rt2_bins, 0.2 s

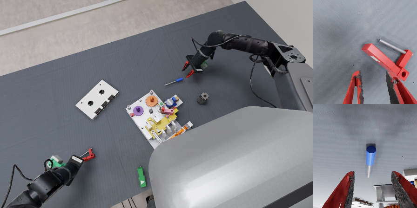R 538 -262 61, 1 45 -89, -100 2 0, 40. L 308 386 53, 28 -2 -96, 61 -77 19, 26. Camera 169 76 773, 34 -15 -93, -40 -91 0

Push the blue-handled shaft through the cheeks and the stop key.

0 128 128 128 128 128 128 150 133 133 130 106 170 171 189
